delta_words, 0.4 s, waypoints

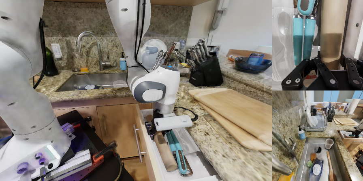R 108 451 381, -3 100 -2, -98 -3 -18, 48. Camera 508, 0 46 89, 100 0 0

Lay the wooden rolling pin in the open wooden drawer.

R up 1 away 5 tipaway 1 cw 1 tipright 1 close 40
